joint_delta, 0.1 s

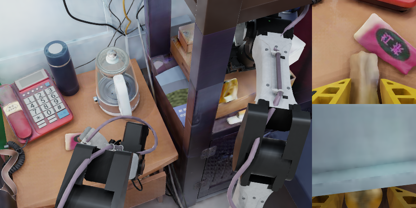R joints -30 106 100 -59 -10 -20, 399 -346 197, 45 -5 -89, -13 -99 0, 46. L joints -31 111 47 -2 -49 -60, 366 77 12, 62 51 -59, 64 -77 0, 30. Camera -98 55 916, 52 -19 -83, -34 -94 0

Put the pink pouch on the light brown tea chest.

R488454461554473500499 L495437510411512498496
